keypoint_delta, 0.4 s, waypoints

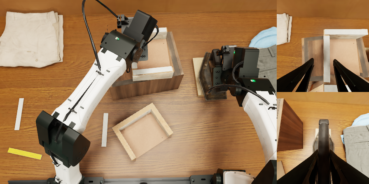R 280 747 353, -2 81 59, 100 -2 7, 26. L -31 679 402, -5 85 53, 100 1 6, 50. Camera 907, -1 94 35, 100 1 0

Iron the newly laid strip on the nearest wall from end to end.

R501497504526495508473497504 L506491500502496508493496506
